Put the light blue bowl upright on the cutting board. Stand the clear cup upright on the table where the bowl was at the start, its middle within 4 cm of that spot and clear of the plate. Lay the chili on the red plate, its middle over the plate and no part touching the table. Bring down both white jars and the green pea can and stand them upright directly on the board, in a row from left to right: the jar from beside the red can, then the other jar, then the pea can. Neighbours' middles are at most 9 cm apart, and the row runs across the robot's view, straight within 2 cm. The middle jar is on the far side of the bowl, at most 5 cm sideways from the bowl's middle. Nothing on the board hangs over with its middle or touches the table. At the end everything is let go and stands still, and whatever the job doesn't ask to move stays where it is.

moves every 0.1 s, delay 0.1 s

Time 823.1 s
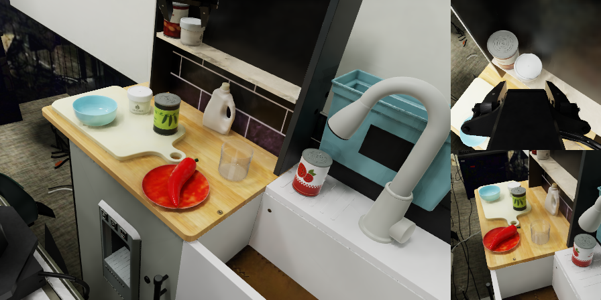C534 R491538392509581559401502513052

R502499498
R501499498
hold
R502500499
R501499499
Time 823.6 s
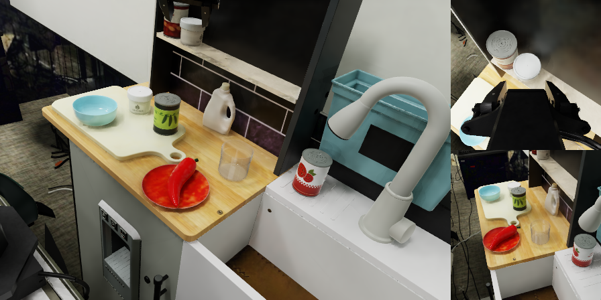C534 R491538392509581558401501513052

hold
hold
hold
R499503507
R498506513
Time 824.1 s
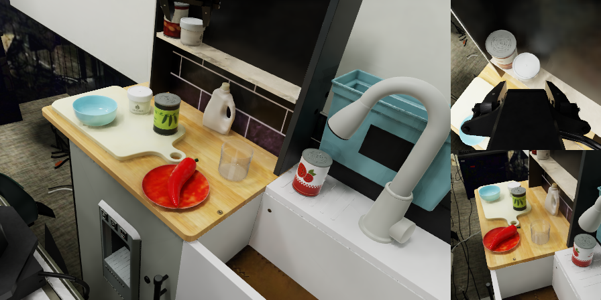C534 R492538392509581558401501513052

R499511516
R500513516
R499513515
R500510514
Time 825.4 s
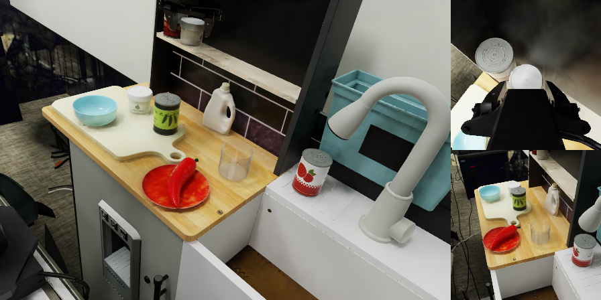C534 R493544399508582557401500513052

hold
R500500501500500500479
R500501500500500500479
R500500500500500500489
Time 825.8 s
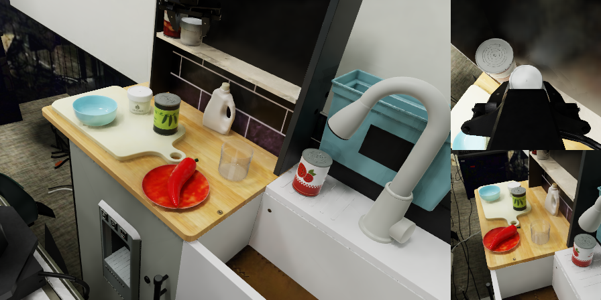C534 R493544399508581558401500513043

R500500500500500500489
R500501500500500501489
R498493493
R495485486
R492486474
R487489465
R488491470
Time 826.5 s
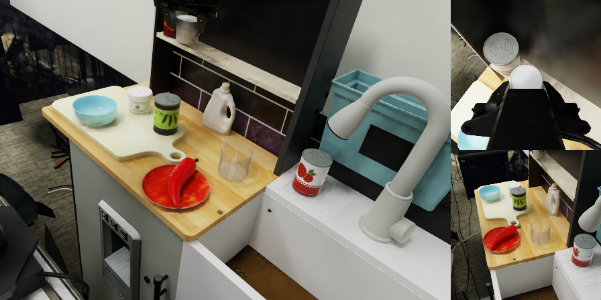C534 R488542392507582557401500513043

R492492479
R496494488
R499495495
R500496497
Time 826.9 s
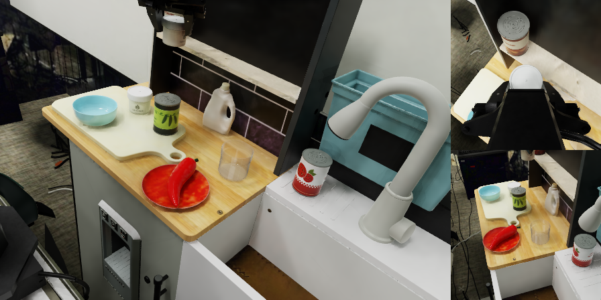C534 R486541387507582557401500513043

R501497497
R500497498
R501497497
R500498498
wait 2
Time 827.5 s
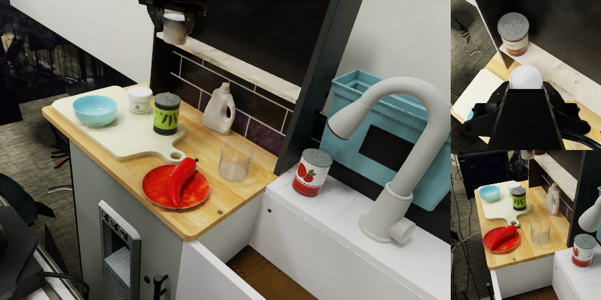C534 R486541387507582557401500513043

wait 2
R494507503
R487513507
R476525511
R468532515
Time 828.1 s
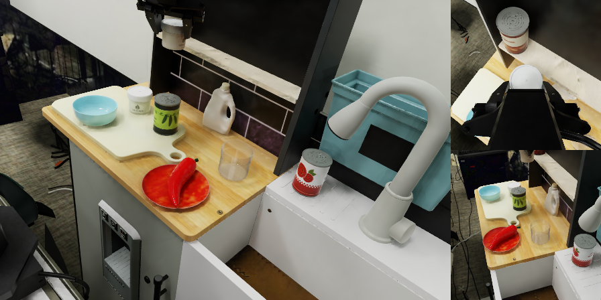C534 R484545388509581559401500515043

R458541517497498500490
R453544520
R451547519498498501490
R453547518
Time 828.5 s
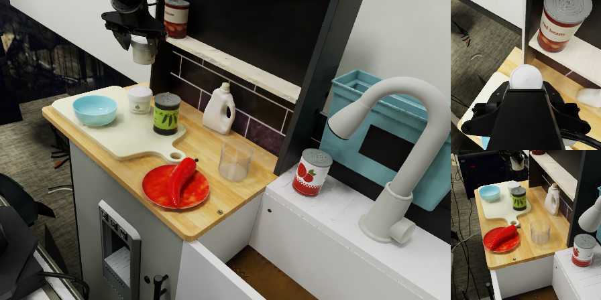C534 R468558395510580560401500517043

R464543513
R474540508498497500490
R486530503
R493522500
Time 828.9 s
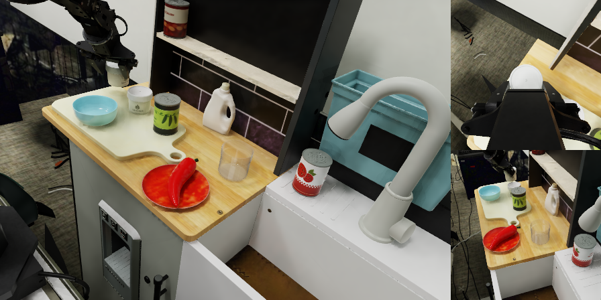C534 R459572399509580559401500515043

R497513500
R498507500
R497505501
R498504501
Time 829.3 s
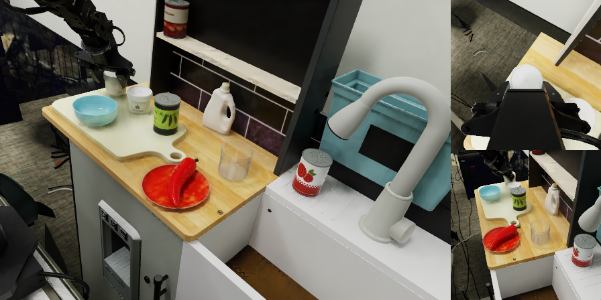C534 R458574399509581559401500515043

R498505500
R498504501
R498503501
R498501501
hold
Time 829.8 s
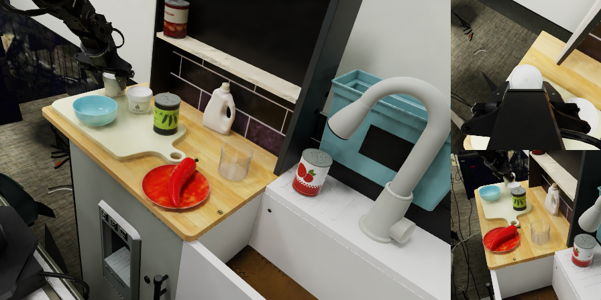C534 R458575399509581558401500515043

R500500500500500500514
R500501500500500500510
R499492498500501500506
R499483495
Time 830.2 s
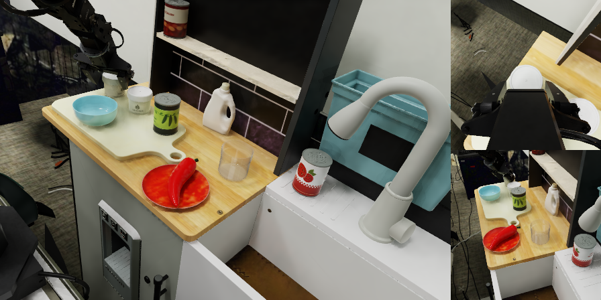C534 R458575399510581558401500516052

R499472488
R499465480
R497460471
R495460464
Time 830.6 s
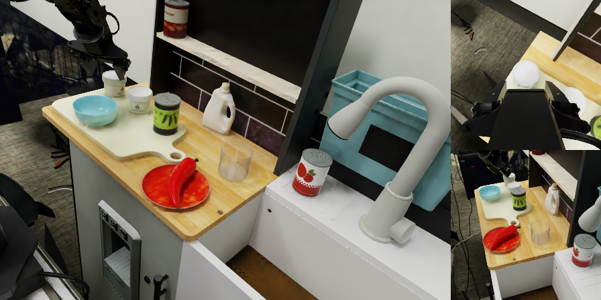C534 R457565392510582557401500516052

R495465467
R497471473
R498481481
R499487487
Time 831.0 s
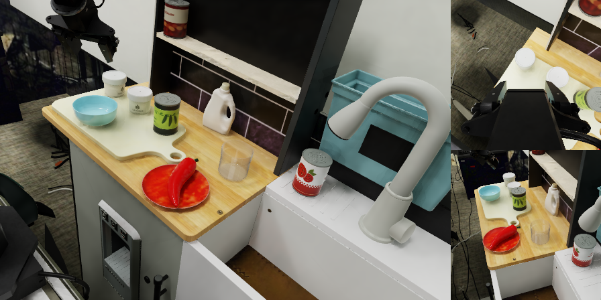C534 R455554381510581558401500517052

R499494492
R500497495
R500499496
R500499497
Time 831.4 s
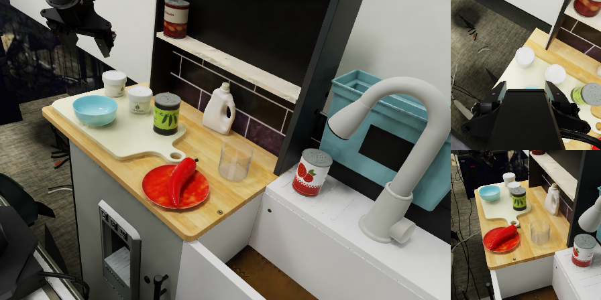C534 R455553380510581558401500517052

R500499497
R500499497
R500499498
hold
hold
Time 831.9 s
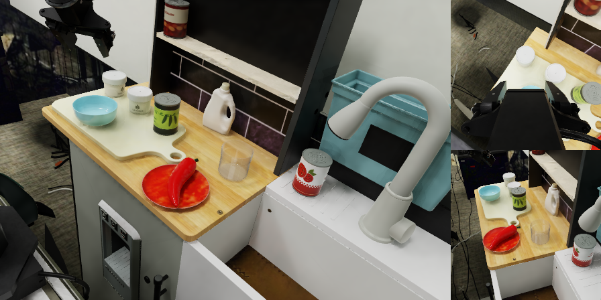C534 R455552380510581558401500516052

hold
hold
hold
hold
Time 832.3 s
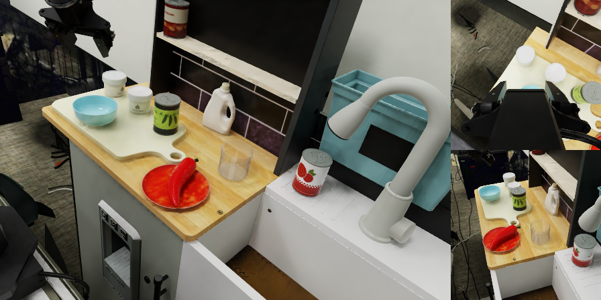C534 R455552379510581558401500516052

hold
hold
hold
hold
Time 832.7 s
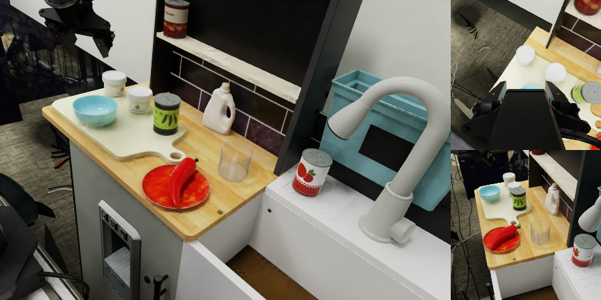C534 R455553379510581558401500516052

hold
hold
hold
hold
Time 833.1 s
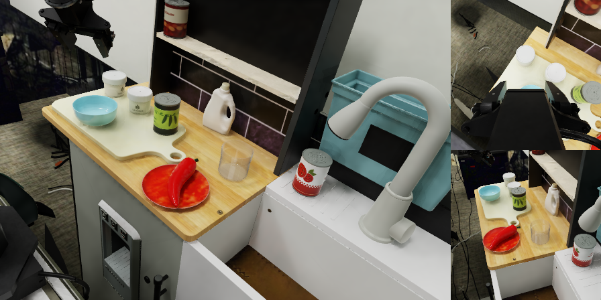C534 R455553379510581558401500516052

done
